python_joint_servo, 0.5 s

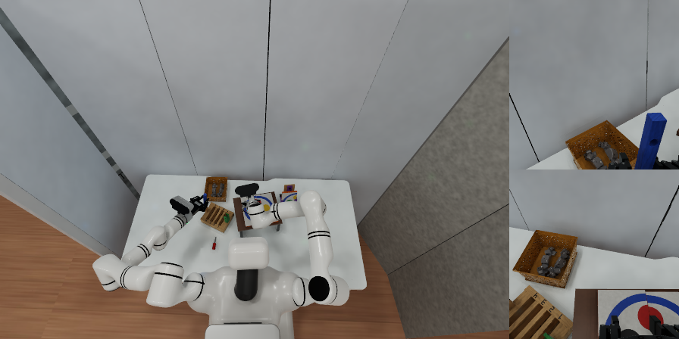R joints 96 91 -161 -87 -125 -63 271, 440 21 199, 56 13 -82, 23 -97 0, 40. L joints -6 -74 129 95 21 -5 -73, 454 247 185, 81 -36 -47, -47 -88 -13, 26. Camera -158 -34 1384, 55 3 -83, 4 -100 -1
right.servo_j([1.672, 1.594, -2.814, -1.525, -2.174, -1.095, 4.735])
right.gripper.move(0.040)
left.servo_j([-0.105, -1.295, 2.253, 1.654, 0.361, -0.081, -1.267])
left.gripper.move(0.026)

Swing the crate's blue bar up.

right.servo_j([1.632, 1.604, -2.760, -1.529, -2.203, -1.140, 4.703])
left.servo_j([-0.100, -1.253, 2.208, 1.520, 0.193, 0.090, -1.427])
left.gripper.move(0.034)
